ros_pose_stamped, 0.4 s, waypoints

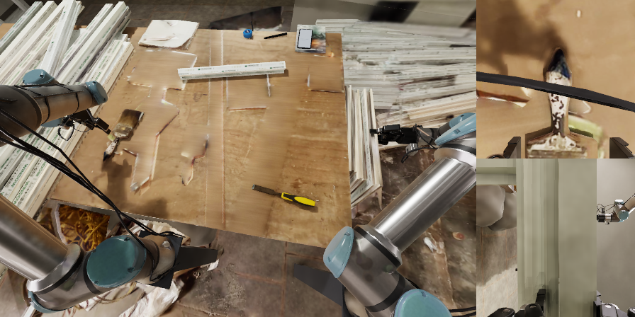R 652 -454 21, 2 99 -13, 1 13 99, 44. L 470 780 114, 0 0 -100, 14 99 0, 87. Camera 73 8 859, 41 14 -90, 16 -98 -8
right_pose: {position: {x: 0.6516, y: -0.4537, z: 0.0212}, orientation: {x: 0.011, y: 0.753, z: 0.658, w: 0.006}}
right_gripper: {position: 0.0444}
left_pose: {position: {x: 0.4697, y: 0.7799, z: 0.1143}, orientation: {x: -0.071, y: -0.997, z: -0.001, w: 0.002}}
left_gripper: {position: 0.0868}

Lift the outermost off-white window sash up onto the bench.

right_pose: {position: {x: 0.6664, y: -0.4568, z: 0.2155}, orientation: {x: 0.011, y: 0.748, z: 0.664, w: 0.008}}
right_gripper: {position: 0.0044}
left_pose: {position: {x: 0.4698, y: 0.7799, z: 0.1141}, orientation: {x: -0.072, y: -0.997, z: -0.001, w: 0.001}}
left_gripper: {position: 0.0872}
